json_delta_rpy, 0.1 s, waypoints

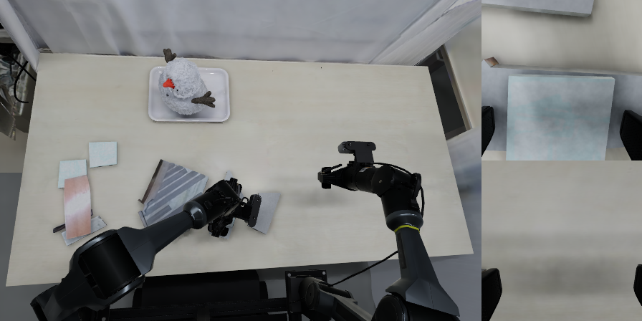R 307 -370 155, 26 1 -97, 3 -100 0, 98. L 223 -66 40, -3 -10 -99, -95 32 0, 97. Camera 154 -1 871, 25 -13 -96, -1 -99 13

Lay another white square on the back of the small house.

{"right": {"position": {"x": -0.1, "y": -0.7, "z": -0.4}, "rotation": {"roll": -0.2, "pitch": 0.1, "yaw": -0.5}}, "left": {"position": {"x": 19.6, "y": 44.1, "z": 45.0}, "rotation": {"roll": 0.2, "pitch": 0.2, "yaw": 0.2}, "grip": 0.99}}
